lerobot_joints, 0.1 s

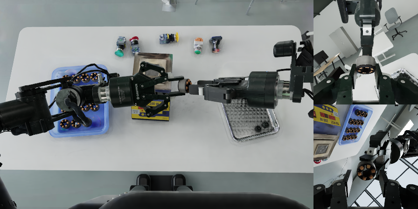R joints 100 -64 -17 108 -42 27 18, 327 -78 350, 20 87 -46, -50 49 71, 46. L joints -75 36 11 -94 -49 -40 5, 336 -36 331, 12 -99 0, -84 -11 -54, 33. Camera 135 1 859, 28 3 -96, 2 -100 -3
{"right_j1.pos": 99.6, "right_j2.pos": -63.8, "right_j3.pos": -17.4, "right_j4.pos": 107.9, "right_j5.pos": -41.9, "right_j6.pos": 27.5, "right_j7.pos": 17.6, "right_grip.pos": 52, "left_j1.pos": -74.8, "left_j2.pos": 36.1, "left_j3.pos": 10.8, "left_j4.pos": -93.6, "left_j5.pos": -49.3, "left_j6.pos": -40.0, "left_j7.pos": 4.6, "left_grip.pos": 38}

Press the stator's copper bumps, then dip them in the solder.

{"right_j1.pos": 100.3, "right_j2.pos": -63.3, "right_j3.pos": -17.2, "right_j4.pos": 107.0, "right_j5.pos": -41.8, "right_j6.pos": 28.7, "right_j7.pos": 17.7, "right_grip.pos": 1, "left_j1.pos": -74.9, "left_j2.pos": 36.2, "left_j3.pos": 10.9, "left_j4.pos": -93.7, "left_j5.pos": -49.3, "left_j6.pos": -40.0, "left_j7.pos": 4.6, "left_grip.pos": 25}
